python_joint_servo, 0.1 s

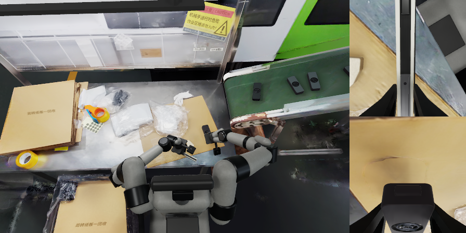R joints -51 50 -84 -87 -92 -20 -19, 427 -210 67, 38 11 -92, -23 97 2, 43. L joints -11 30 -50 -112 -47 20 -80, 329 -31 62, -18 -30 -94, -86 51 0, 17. Camera -130 16 1290, 51 0 -86, -2 -100 -1
right.servo_j([-0.895, 0.877, -1.464, -1.522, -1.601, -0.354, -0.329])
right.gripper.move(0.043)
left.servo_j([-0.184, 0.518, -0.878, -1.958, -0.816, 0.346, -1.403])
left.gripper.move(0.017)

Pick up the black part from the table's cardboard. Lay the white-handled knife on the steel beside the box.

right.servo_j([-0.914, 0.895, -1.473, -1.539, -1.592, -0.365, -0.337])
right.gripper.move(0.000)
left.servo_j([-0.197, 0.521, -0.879, -1.972, -0.811, 0.358, -1.422])
left.gripper.move(0.000)
